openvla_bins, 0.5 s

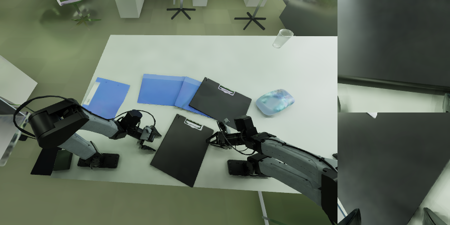R 218 153 703, -77 23 59, 63 41 66, 49. L -66 159 721, 82 48 30, -33 84 -44, 81. Camera 727, -2 -47 -89

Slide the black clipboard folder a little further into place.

134 114 136 129 126 128 129 140 146 119 128 115 104 214
